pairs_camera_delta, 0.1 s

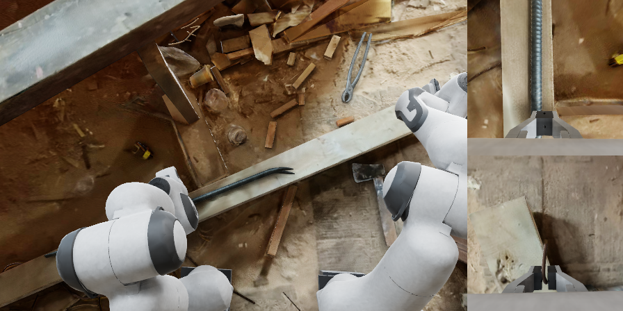R 643 -113 1193, 10 27 96, 6 96 -27, 6. L -175 147 1229, 10 19 98, -35 -91 22, 0. Camera 1317, -10 -24 -97

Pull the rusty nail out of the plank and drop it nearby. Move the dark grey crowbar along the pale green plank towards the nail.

R: position x=+1 y=+3 z=-1 rotation rx=+0.0 ry=-0.2 rz=-0.3 grip=-6
